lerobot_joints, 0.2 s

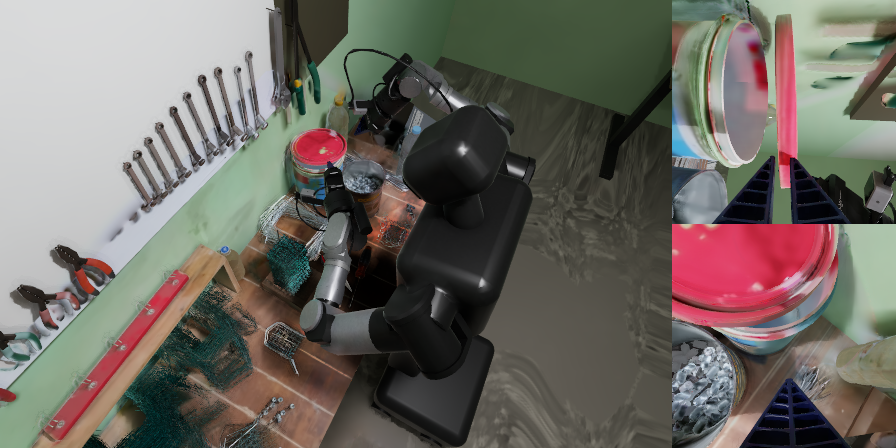R joints -13 -65 -17 -102 -78 79 -125, 437 -401 262, 54 29 -79, 65 -74 17, 0. L joints -49 18 -59 -98 -19 31 -61, 442 -213 282, 67 -73 -14, 9 -10 99, 14. Camera 41 475 1211, 25 -46 -85, -88 -48 0
{"right_j1.pos": -13.4, "right_j2.pos": -64.9, "right_j3.pos": -16.6, "right_j4.pos": -101.6, "right_j5.pos": -77.7, "right_j6.pos": 79.0, "right_j7.pos": -125.0, "right_grip.pos": 0, "left_j1.pos": -48.7, "left_j2.pos": 18.3, "left_j3.pos": -59.4, "left_j4.pos": -97.6, "left_j5.pos": -18.7, "left_j6.pos": 31.2, "left_j7.pos": -61.0, "left_grip.pos": 13}

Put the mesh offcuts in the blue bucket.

{"right_j1.pos": -13.3, "right_j2.pos": -64.9, "right_j3.pos": -16.6, "right_j4.pos": -101.6, "right_j5.pos": -77.7, "right_j6.pos": 79.0, "right_j7.pos": -125.0, "right_grip.pos": 0, "left_j1.pos": -49.6, "left_j2.pos": 14.3, "left_j3.pos": -58.4, "left_j4.pos": -89.5, "left_j5.pos": -20.9, "left_j6.pos": 27.2, "left_j7.pos": -61.9, "left_grip.pos": 0}
